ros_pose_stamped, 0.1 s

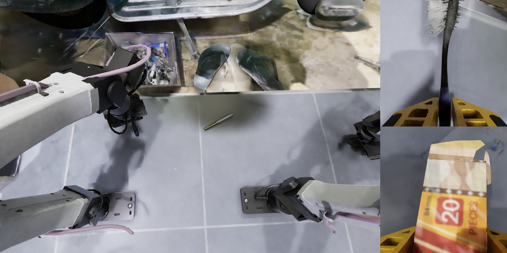R 151 -561 204, -5 -69 -72, -99 -5 11, 53. L 253 167 206, 15 9 -98, 34 -94 -3, 10. Camera 55 5 719, 30 -3 -95, -4 -100 2
right_pose: {position: {x: 0.1508, y: -0.5611, z: 0.2037}, orientation: {x: 0.685, y: -0.625, z: 0.232, w: 0.294}}
right_gripper: {position: 0.0533}
left_pose: {position: {x: 0.2534, y: 0.1665, z: 0.2064}, orientation: {x: -0.981, y: -0.171, z: -0.082, w: 0.032}}
left_gripper: {position: 0.0104}

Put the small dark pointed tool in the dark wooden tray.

right_pose: {position: {x: 0.1718, y: -0.5295, z: 0.2272}, orientation: {x: 0.720, y: -0.561, z: 0.292, w: 0.285}}
right_gripper: {position: 0.0498}
left_pose: {position: {x: 0.2919, y: 0.1639, z: 0.2182}, orientation: {x: -0.976, y: -0.193, z: -0.094, w: 0.027}}
left_gripper: {position: 0.0058}
